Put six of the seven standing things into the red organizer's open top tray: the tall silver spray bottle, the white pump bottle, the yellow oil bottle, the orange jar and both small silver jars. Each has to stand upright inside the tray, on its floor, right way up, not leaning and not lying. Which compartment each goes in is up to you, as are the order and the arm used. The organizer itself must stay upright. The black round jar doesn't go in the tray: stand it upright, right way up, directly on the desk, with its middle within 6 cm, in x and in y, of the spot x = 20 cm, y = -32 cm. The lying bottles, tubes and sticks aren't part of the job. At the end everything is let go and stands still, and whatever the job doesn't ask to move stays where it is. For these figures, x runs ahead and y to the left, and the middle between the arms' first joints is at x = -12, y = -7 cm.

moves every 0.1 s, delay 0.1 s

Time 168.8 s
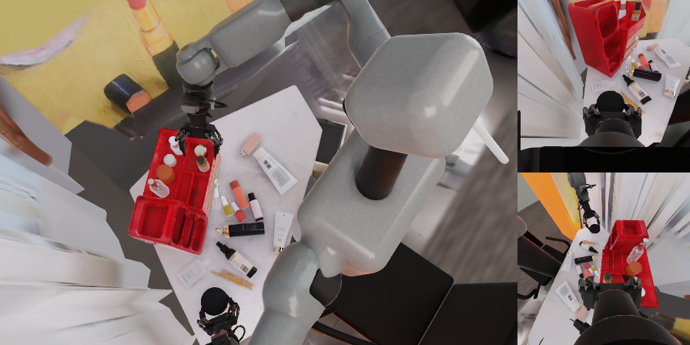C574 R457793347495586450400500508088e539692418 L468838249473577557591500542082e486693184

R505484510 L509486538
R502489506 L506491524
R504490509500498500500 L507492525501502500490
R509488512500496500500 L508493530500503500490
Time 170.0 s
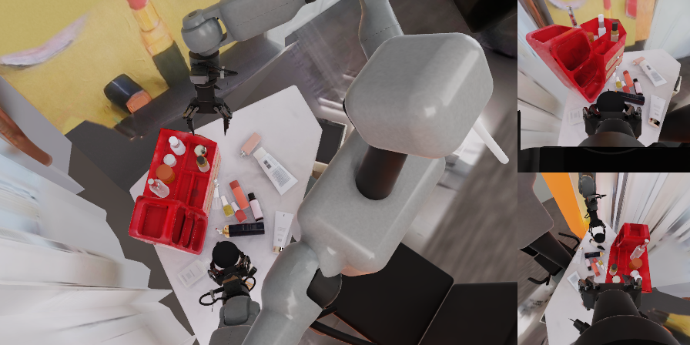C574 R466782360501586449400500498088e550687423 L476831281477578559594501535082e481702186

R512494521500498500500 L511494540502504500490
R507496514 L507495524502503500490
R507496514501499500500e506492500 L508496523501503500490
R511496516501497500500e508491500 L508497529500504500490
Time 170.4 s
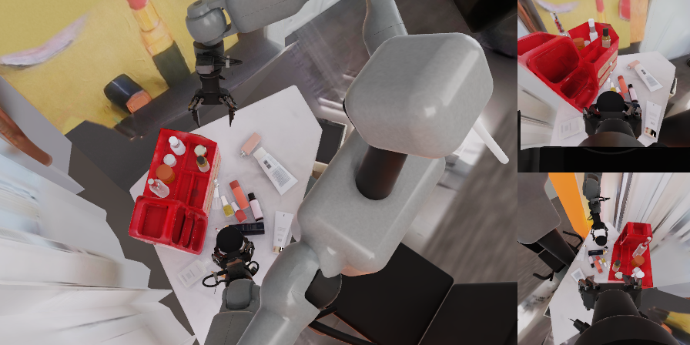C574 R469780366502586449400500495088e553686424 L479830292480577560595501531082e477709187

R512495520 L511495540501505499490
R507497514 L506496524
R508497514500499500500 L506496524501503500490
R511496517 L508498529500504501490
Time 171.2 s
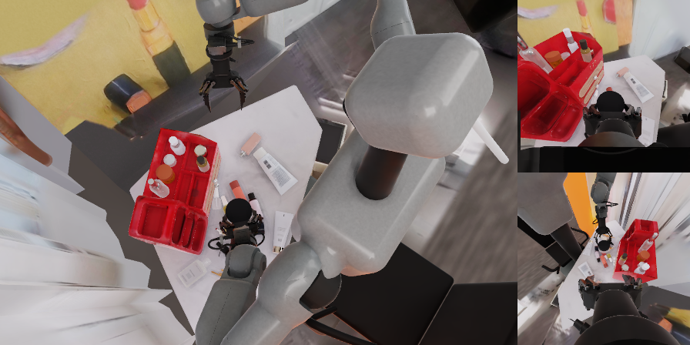C574 R477778377505586450401500490088e560681425 L486829315488577563598500519082e468728196

R513497520 L509498537501507500490e493534519
R509498513e506492498 L504498523501504500490e498522510
R509498513e506489497 L505499522500504500490
R511498517 L509501528499507500490
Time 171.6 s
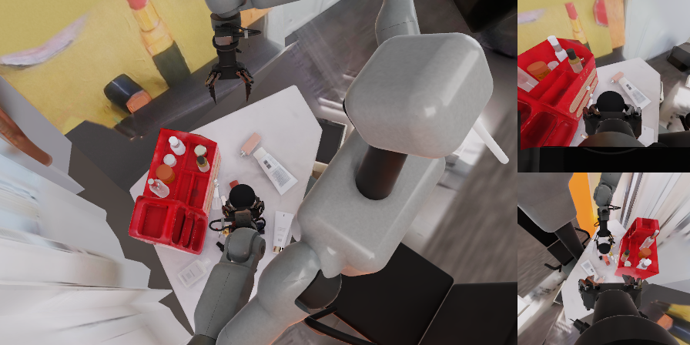C574 R481777384504586450400499490088e564680426 L489829326493578563599500512082e465738203

R513497518 L510498538501508500490
R509498512 L505500522501504501490
R509498513 L505500522501505500490
R512498516e509491498 L509501528500508500490
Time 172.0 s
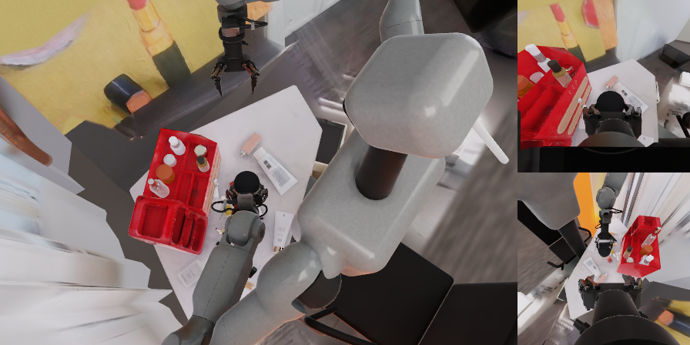C574 R485776389505586450401500490088e568678426 L492829338499577564600499503082e461746212

R514498520500502500500e511489497 L510500536501509500490
R508499514 L505500522500505501490e485503526
R508498513 L504501522500506501490e483499529
R511498516500502500500 L510502528500509500490
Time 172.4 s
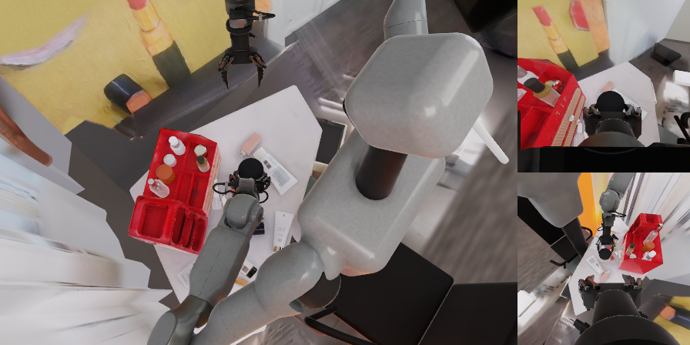C574 R489776394504586450400500491088e572676426 L496828349505577564600500492082e457751224

R514499520500503500500e513493499 L511502534500510500490
R509499513e506490496 L505502520500506501490
R509499513501503500500 L505503520500507501490e485492531
R511498516501503500500 L510504527499510500490e482489542
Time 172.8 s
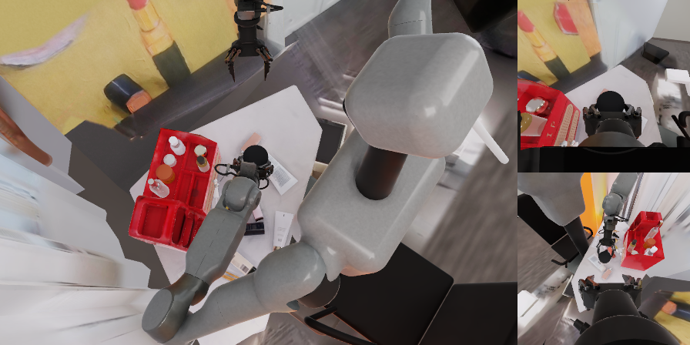C574 R494775400502586450400500494088e576674426 L500829360513577563598499481082e452752237

R514499518500503500500 L510503535500511501490
R510499512e505493497 L504504520500506501490
R509499513500503500500e505491496 L506505519500507501490e491489531
R511499517501504500500 L511505526499510500490e489484543
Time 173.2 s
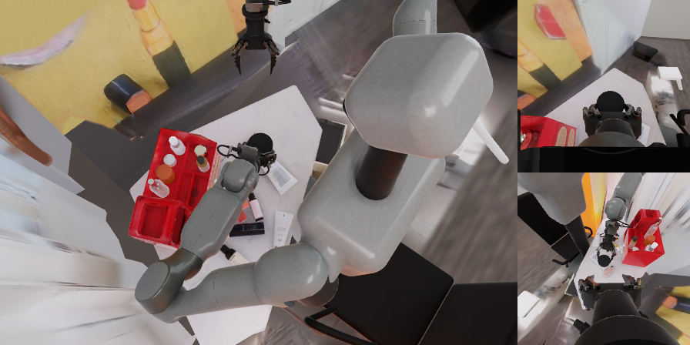C574 R498775406501586449400500498088e580673426 L504830371521576561595499468082e447749252

R513499519500504500500 L512504534500512501490
R509500513 L504505520500507501490
R509500513500503500500e506494497 L505506518500506501490
R512499515500504500500e508492496 L511507525499509500490e498484542
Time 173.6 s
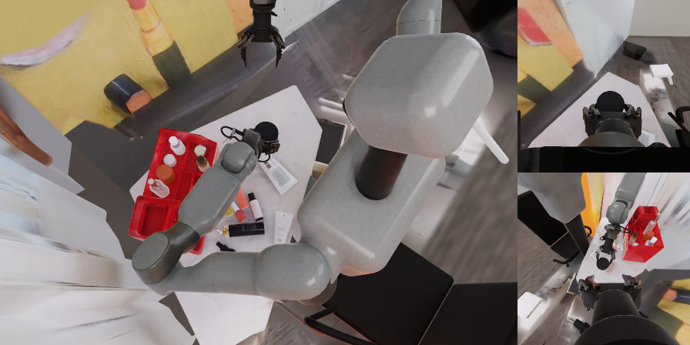C574 R502775411499586449400500502088e583673426 L507831381528577558590499456082e445745267

R514499520501505500500 L515506533500511500490e501481552
R508498513501503500500 L503505520500507502490
R508499512 L503510516500504502490
R509499512500502500500 L510511518500504501490
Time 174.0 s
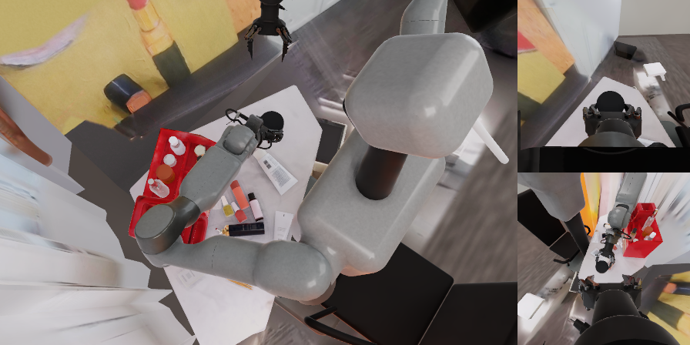C574 R506775417497586450400500505088e587671425 L512833391534577554585500447082e446741281

R510499514 L513509521500503500490e508497530
R509499511e503495497 L509508516499502500490e507495525
R506499509e499493496 L504507512499502501490
R505499509 L503508507
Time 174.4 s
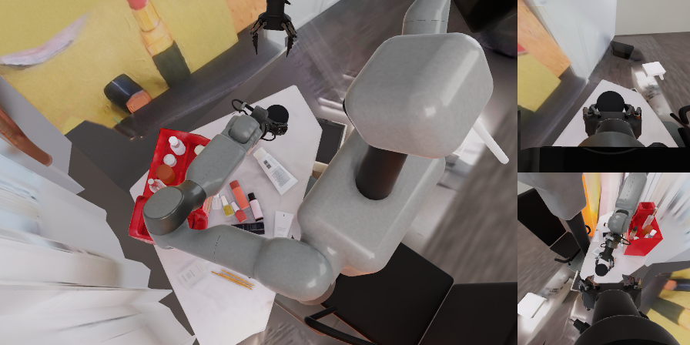C574 R509775421496586449400500507088e588671425 L517835398537576553582500443082e449741290

R504498508 L502510504
R504498506 L503510502
R503499505500501500500 L503508501
R503499505 L503507501
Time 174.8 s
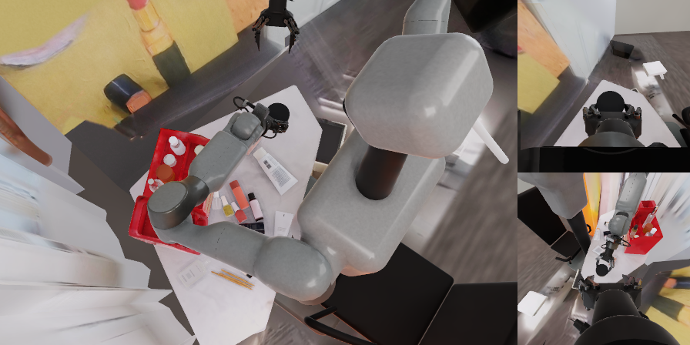C574 R511775423496587450400500508088e588671425 L518838401537577553582500443082e450742293

R504499505 L502507501
R503499505e499496498 L503507501e502499506
R503499504e498495497 L502507501e502499505
R502499503 L500504500
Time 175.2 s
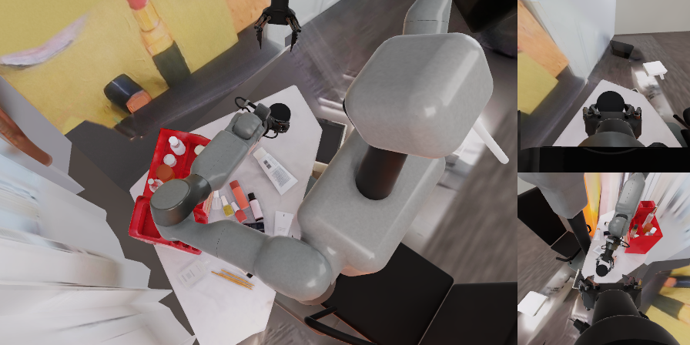C574 R513775425496586450400500508088e589670424 L519840402537577552582499443082e451743294

R500499502 L499502499
L500501499
L500501499
L501501498
L501501499
L500501499
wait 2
L500507500
L500511500
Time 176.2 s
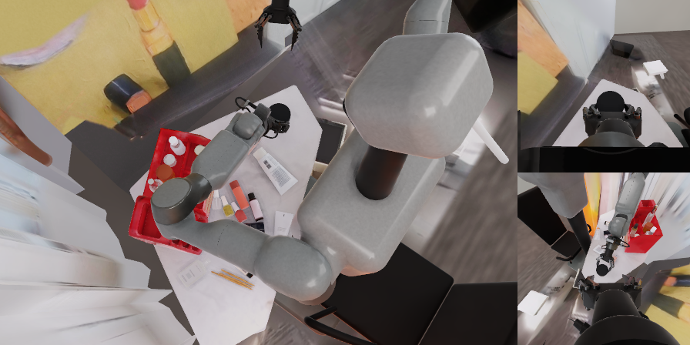C574 R513774425496586450400500508088e589670424 L518841402537577553582500443082e452743295

L500512499
L500509500
L500508500
L500507500
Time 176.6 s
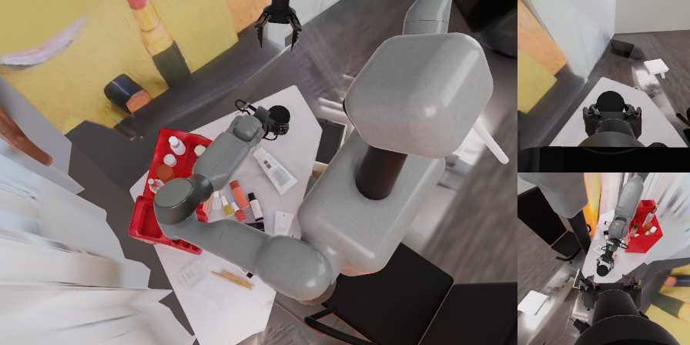C574 R513774425496586450400500508088e589670424 L518845401537577553582500443082e453745295

L501506500
L501506500
L501506500e503509497
L501505500e503509497
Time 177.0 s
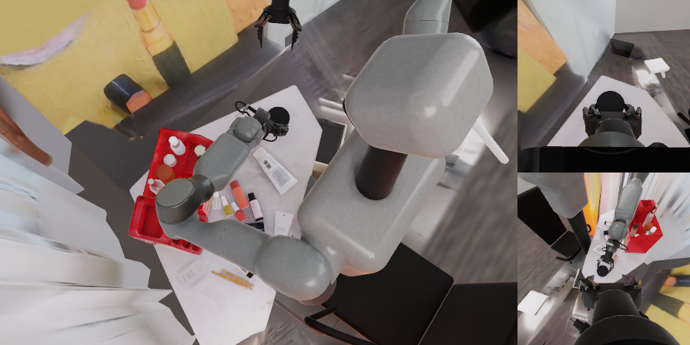C574 R513774425496586450400500508088e589670424 L518847401537577552582500443082e453746295

hold
L498501500
L498501500
L498501500
L498501500
hold
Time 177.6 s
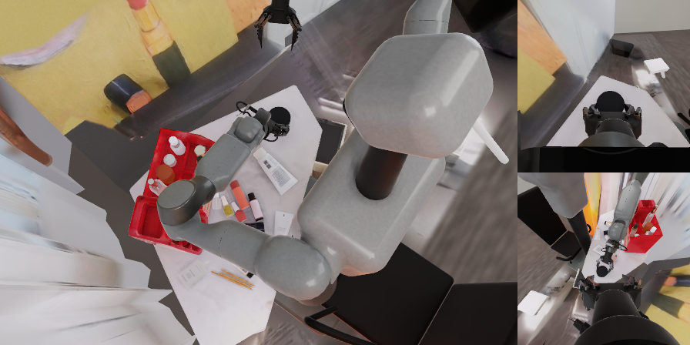C574 R513774425496586450400500508088e589670424 L519848402537577553582500443082e454748295

hold
L499501499500500500514
L499501499500501500509
L499501499500500500508
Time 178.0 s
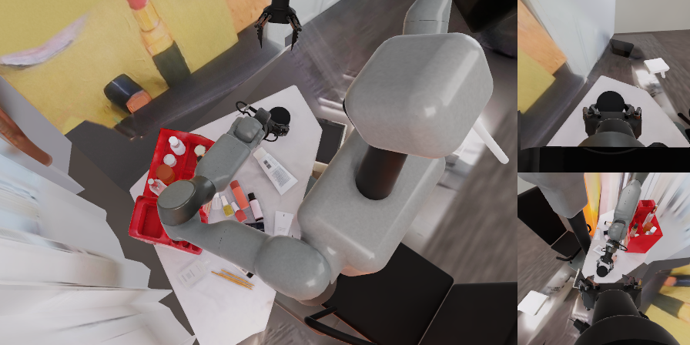C574 R513774425496586450400500508088e589670424 L518848401537577552582499443087e454748295

hold
L502498501
L502498500
hold
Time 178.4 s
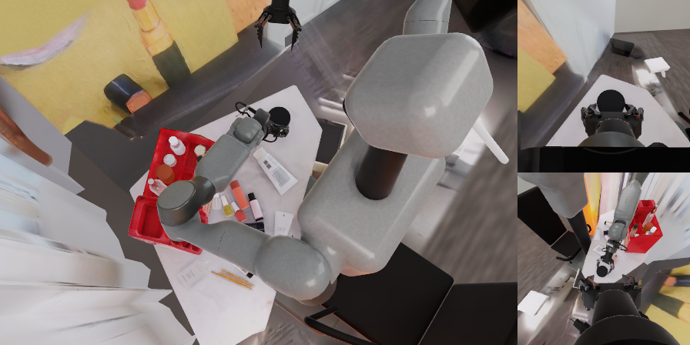C574 R513774425496586450400500508088e589670424 L518848401537577552582500443089e454748295

L501490501
L500481501
L498469501
L497463498
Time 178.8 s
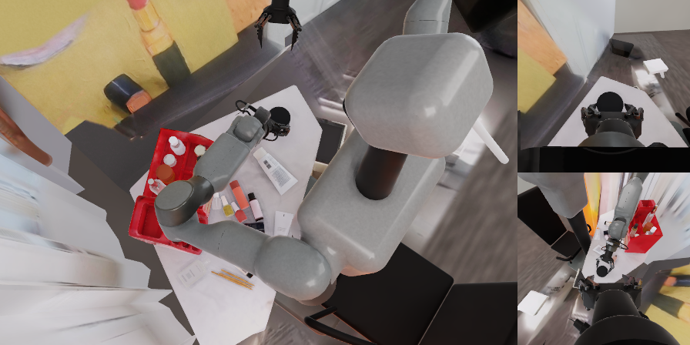C574 R513774425496586450400500508088e589670424 L518844401537577552582499443089e452746293

L493459491
L489458484
L486465481
L488471481
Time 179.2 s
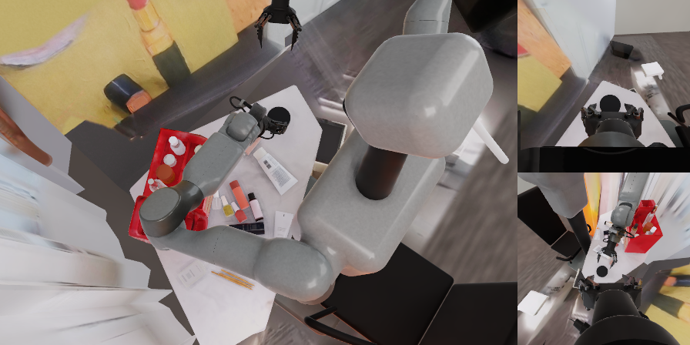C574 R513774425496586450400500508088e589670424 L513827395536577553582500443089e446737287

L494484488
L499494497e497490499
L502499500e499493504
hold
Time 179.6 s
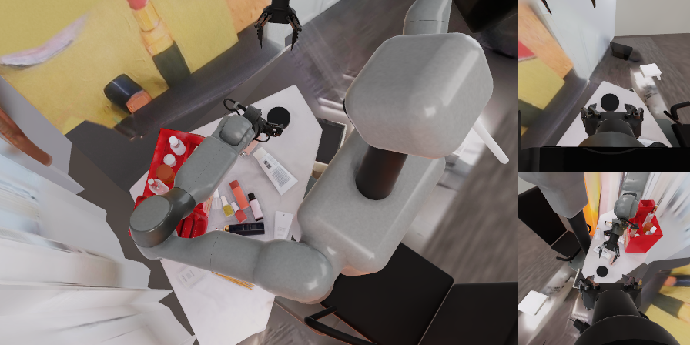C574 R513774425496586450400500508088e589670424 L512823392537577553582499443089e444733282

hold
hold
hold
hold
hold
